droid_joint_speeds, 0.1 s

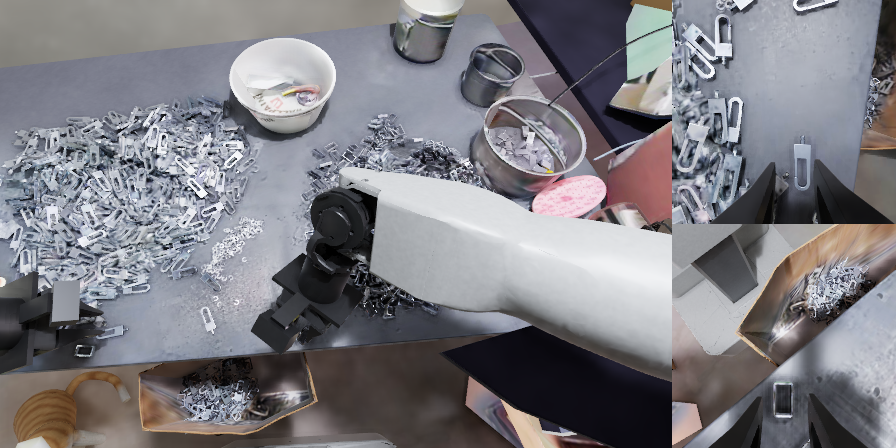R joints -52 -40 87 98 -1 0 73, 384 -27 37, -44 29 -85, 60 80 -5, 27. L joints 22 73 -59 -114 20 26 36, 396 253 53, 14 -45 -88, -98 -19 -6, 24. Camera 302 -55 559, 42 -4 -91, -3 -100 3

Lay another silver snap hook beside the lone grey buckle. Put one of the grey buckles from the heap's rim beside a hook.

[0.00, 0.00, 0.00, 0.00, 0.00, 0.00, 0.00, 0.71, 0.00, -0.04, -0.02, 0.06, -0.03, -0.02, 0.01, 0.73]
